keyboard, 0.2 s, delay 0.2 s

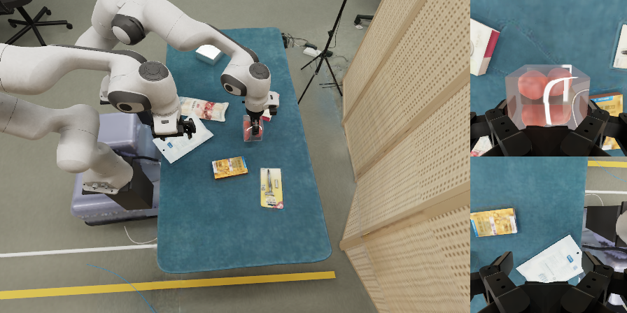R -209 823 491, -2 100 0, -100 -1 -9, 85. L 84 982 650, 0 100 0, 7 0 -100, 80. Camera 1125, 0 89 45, 100 0 0

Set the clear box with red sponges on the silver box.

L> f3 w1 x40
